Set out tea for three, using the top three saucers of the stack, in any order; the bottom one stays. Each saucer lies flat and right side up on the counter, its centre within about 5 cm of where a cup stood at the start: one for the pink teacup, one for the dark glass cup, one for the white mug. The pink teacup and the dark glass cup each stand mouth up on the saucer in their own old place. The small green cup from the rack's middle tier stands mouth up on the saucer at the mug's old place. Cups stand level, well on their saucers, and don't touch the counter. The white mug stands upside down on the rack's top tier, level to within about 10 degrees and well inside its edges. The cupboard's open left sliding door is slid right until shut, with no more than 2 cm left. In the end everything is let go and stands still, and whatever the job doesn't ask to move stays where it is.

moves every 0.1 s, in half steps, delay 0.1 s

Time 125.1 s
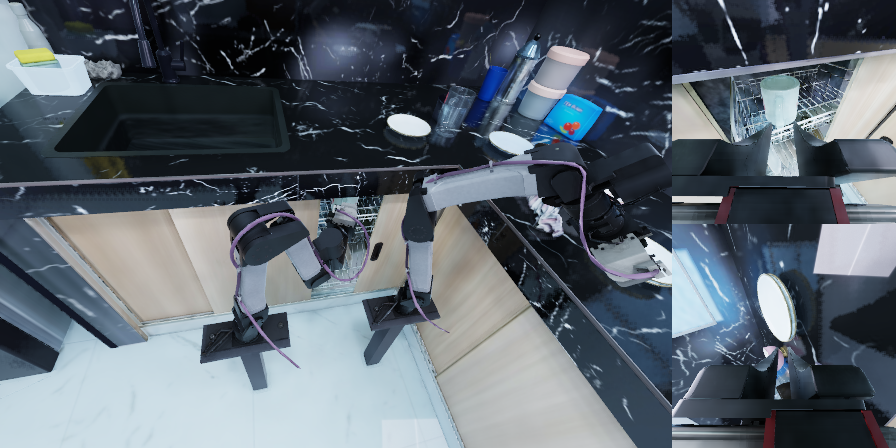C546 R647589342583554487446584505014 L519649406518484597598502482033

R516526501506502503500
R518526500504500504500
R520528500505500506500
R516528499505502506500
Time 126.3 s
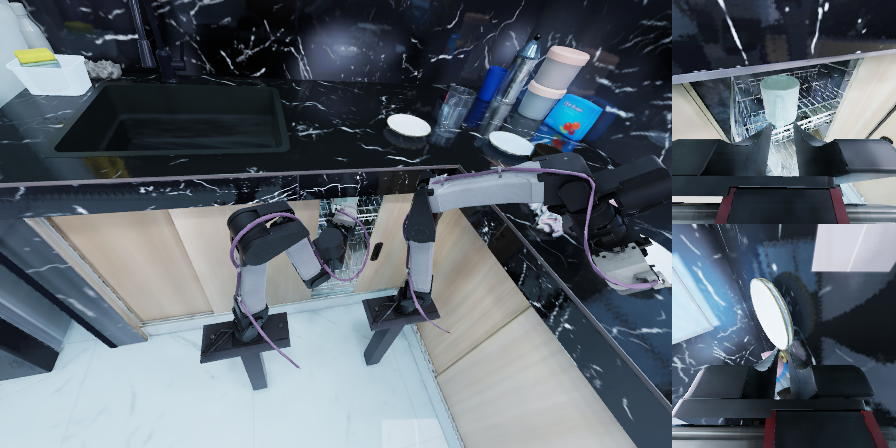C546 R651593342582557489444582508014 L519649406518484597598502482033

hold
hold
R498502500
R498504502
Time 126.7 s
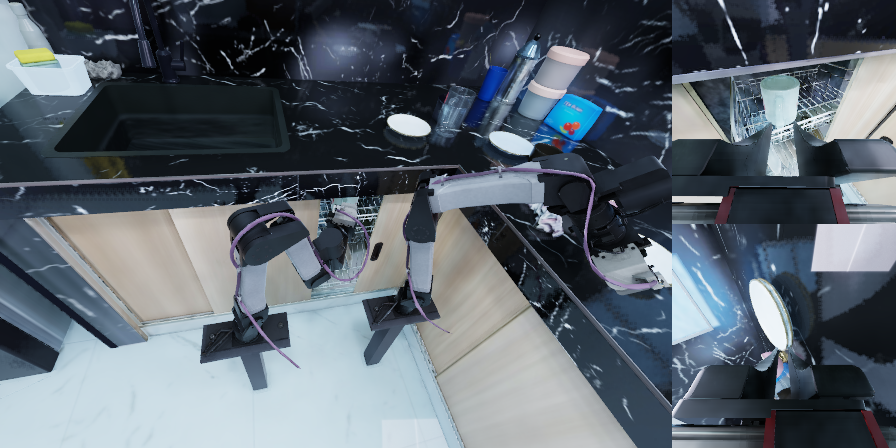C546 R651593342581557488444582508014 L519649406518484597598502482033

R498504502
R496504504
R496502502
R496500502
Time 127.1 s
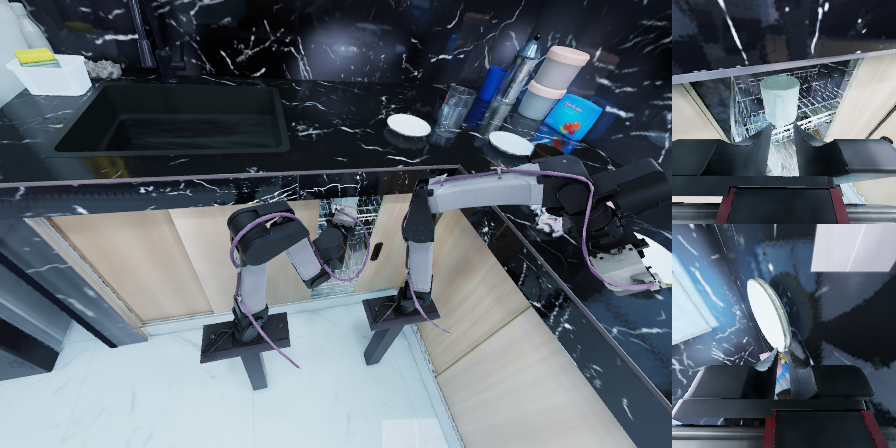C546 R651594342581557488444582508014 L519649406518484597598502482033

R498496500
R498496500
R498496500
R498496500
R498496500
R498496500
R498496500
R498496500
hold
R502500500
R506502499
R510506499
R514510499
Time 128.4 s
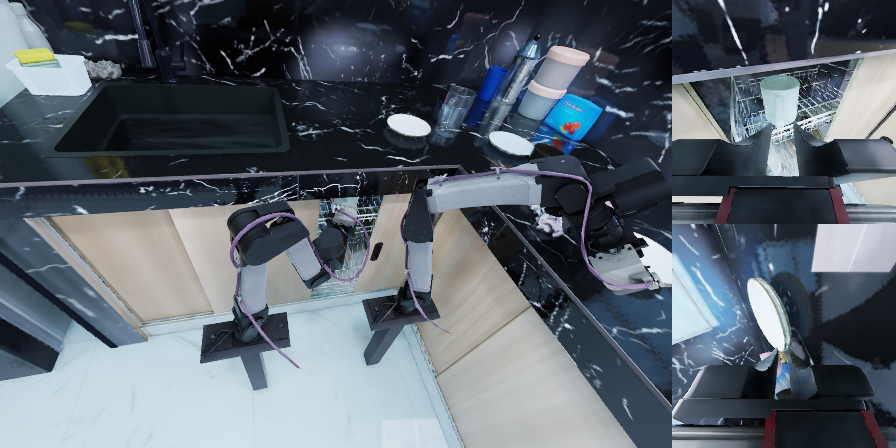C546 R651594342582556488444583508014 L519649406518484597598502482033

R516516499
R516518499
R516520497
R514520497
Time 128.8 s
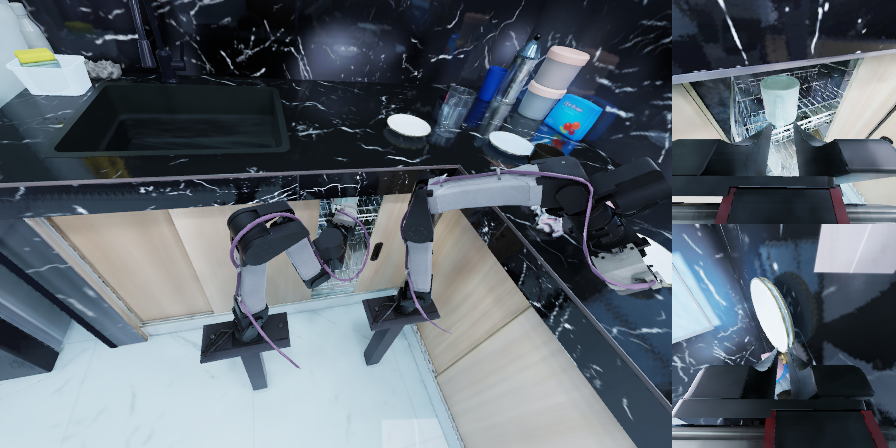C546 R652594342583555488446584507014 L519649406518484597598502482033

R512520497
R510520497
R510518497
R510518497
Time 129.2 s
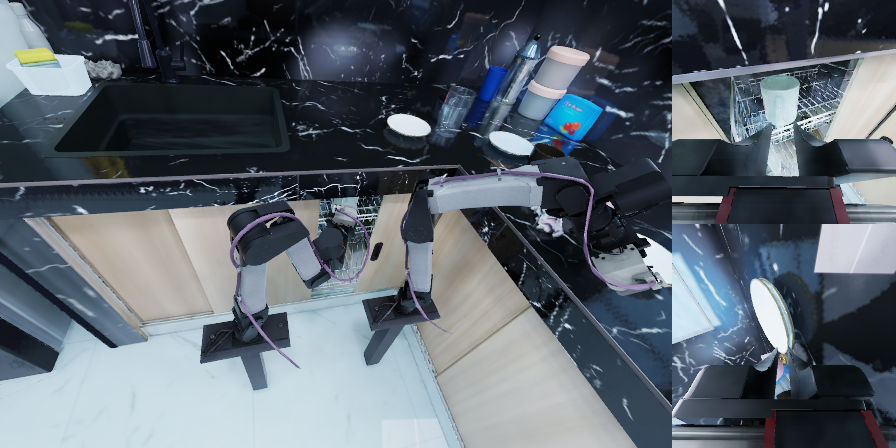C546 R653594342583555488446584507014 L519649406518484597598502482033

R508516497
R506514499
R504510500
R502506500
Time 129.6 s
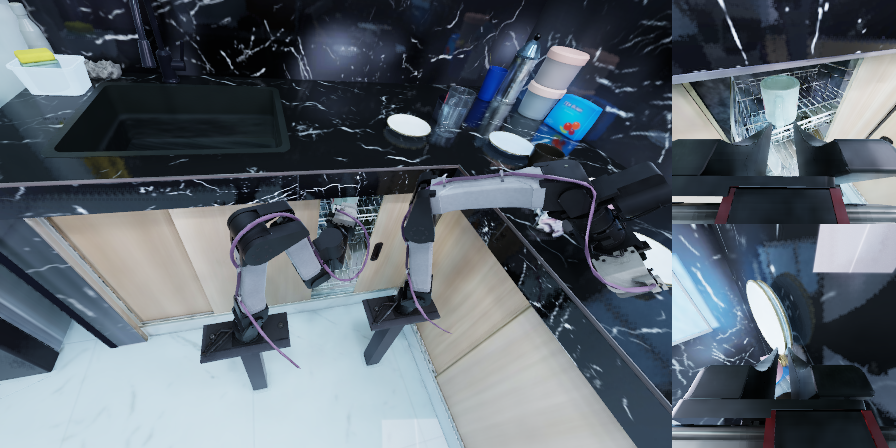C546 R654595342582556488445583508014 L519649406518484597598502482033

R502506500
R502506500
R502506500
R502506500
R500504500
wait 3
R500502500500498500485
